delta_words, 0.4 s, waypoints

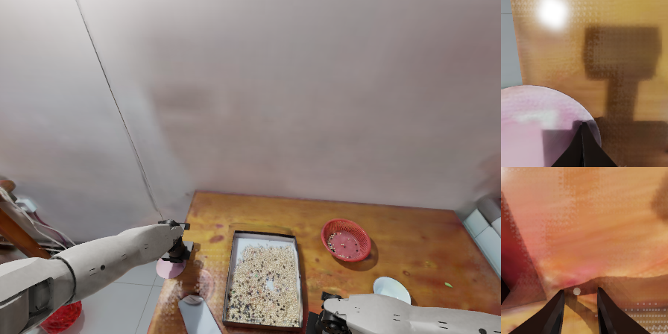R 213 875 203, 0 100 -1, 94 0 -34, 27. L -247 875 452, 2 99 10, 100 -1 -7, 0. Base. Camera 888, 1 67 74, 100 -1 0

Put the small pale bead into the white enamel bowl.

R left 2 down 6 away 5 tipaway 1 close 1 L right 2 near 2 tipaway 0 open 1 B500500500
